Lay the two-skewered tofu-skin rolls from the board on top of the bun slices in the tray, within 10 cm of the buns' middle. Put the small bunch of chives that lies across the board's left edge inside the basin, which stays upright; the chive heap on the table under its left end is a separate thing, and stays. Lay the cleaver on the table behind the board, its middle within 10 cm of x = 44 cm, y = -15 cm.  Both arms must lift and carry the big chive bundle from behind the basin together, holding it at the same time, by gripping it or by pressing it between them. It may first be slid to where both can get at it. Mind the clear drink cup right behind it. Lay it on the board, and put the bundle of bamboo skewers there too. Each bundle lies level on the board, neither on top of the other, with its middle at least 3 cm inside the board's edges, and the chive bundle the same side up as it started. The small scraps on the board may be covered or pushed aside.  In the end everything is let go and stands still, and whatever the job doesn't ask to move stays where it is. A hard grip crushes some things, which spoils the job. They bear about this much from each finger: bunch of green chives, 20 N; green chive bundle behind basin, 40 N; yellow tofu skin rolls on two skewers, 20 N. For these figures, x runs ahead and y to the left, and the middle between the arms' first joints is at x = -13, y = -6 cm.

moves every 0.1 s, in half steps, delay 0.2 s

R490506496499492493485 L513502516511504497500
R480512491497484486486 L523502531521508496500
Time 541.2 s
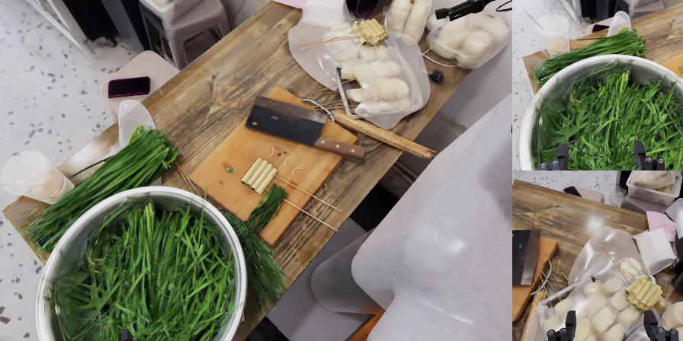C568 R591624393426560531537497593070e668615307 L447628238469560574593501538070e539593156

R462524484494472477490 L542506557538518490500e504570516
R449534477493464470500e532410586 L558508578551524486500e500588520
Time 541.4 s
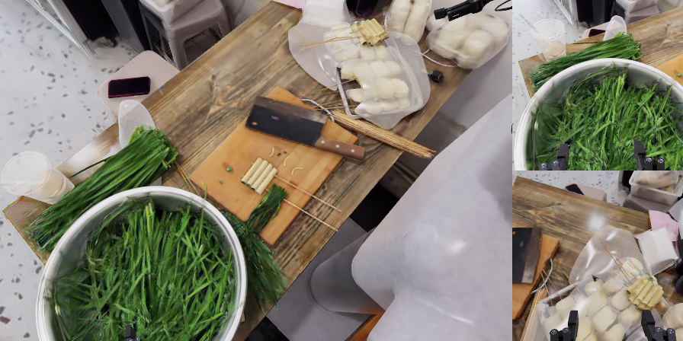C568 R589625393428563527532496595058e669613311 L449628241472555579594497535070e540596156

R434544470494454466500e522396610 L569508601559530483500
R428558462493446462500 L579510610561538482500
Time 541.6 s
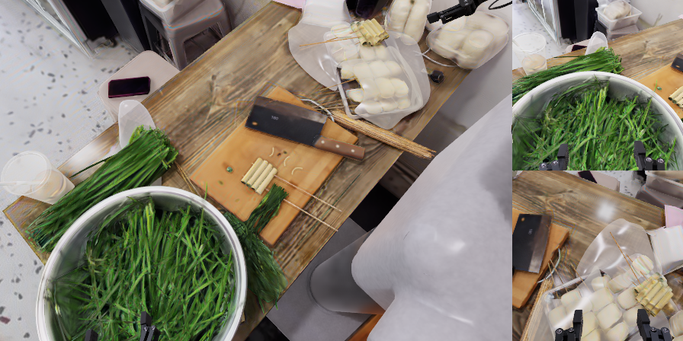C568 R586627391430568520524496597056e671608316 L454629247480545587596490528070e539600157

R422562456492444472500 L580516615548546483500
R418562455492446483500 L579518616537550486500
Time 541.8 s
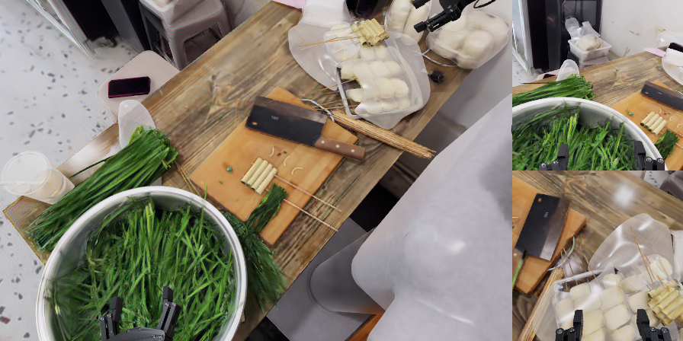C568 R579632388436577508507496600056e672599327 L462629257493526596597480513070e537608159

R421564449492458497500 L580520618520554492500e356518520
R424564446493466507500 L579526616504556496500e333498534
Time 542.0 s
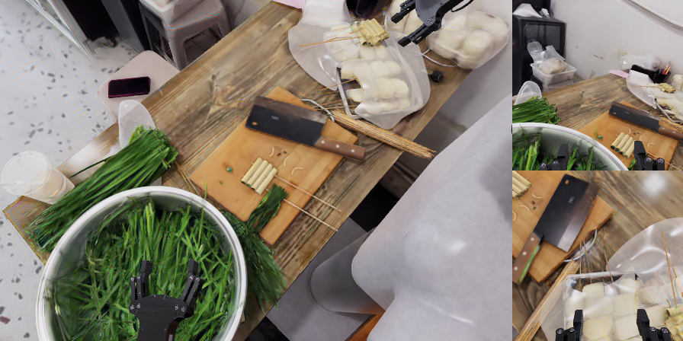C568 R571638384443582494487499599056e670592339 L470631269510510599596474493070e528613161

R432564440491480520500 L575530601486554506500
R436564436491492528500 L568532588475550514500
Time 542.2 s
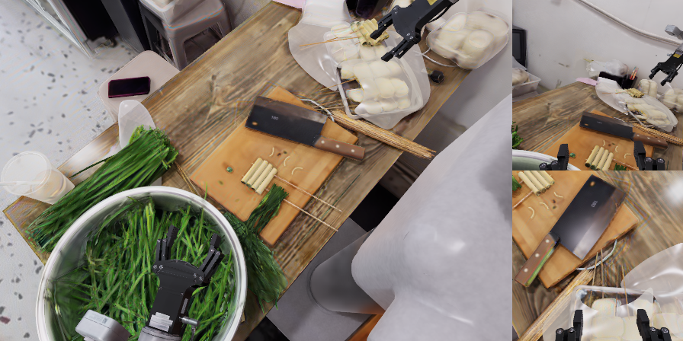C568 R563644379443581484474501596056e667589347 L478633281529504596592473473070e514614163

R448562428490510535500 L559536565466540525500
R456558419491520540500e518506470 L551540548462530532500
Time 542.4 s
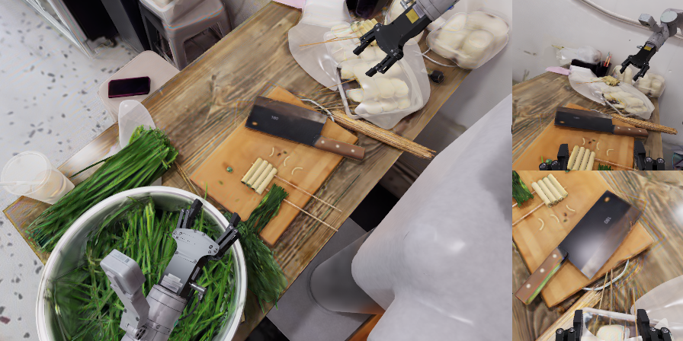C568 R554652372435573478468500595056e665588350 L488638293550514586585472455070e495611169

R470552417490530538500e524510456 L551542537462526538500
R482548417490538533500 L547546533460524542500
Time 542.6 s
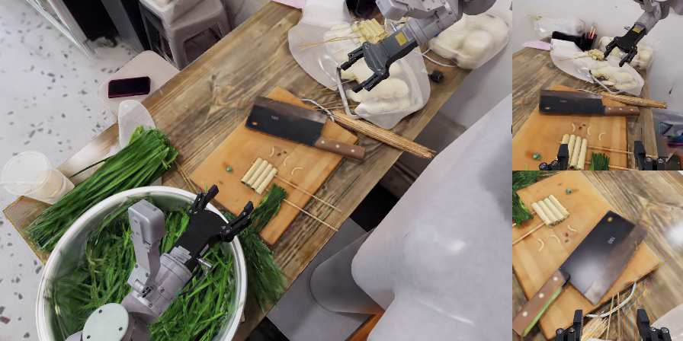C568 R548657365423561483475496597056e667589347 L493644297556532576583474451070e485609174

R486540421493544527500 L542554528462522549500
R489534421493546521500 L541562527463522554500
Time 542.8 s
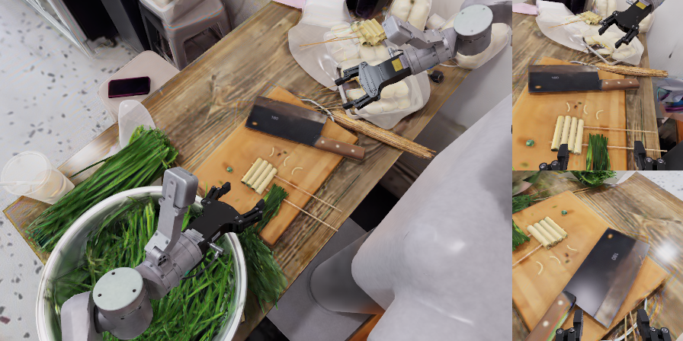C568 R545662358414551493490496599056e669590343 L497651299555553564582478448070e480611180

R490524431494548514500 L540566520466524557500
R489518438494550511500 L537566514467526558500
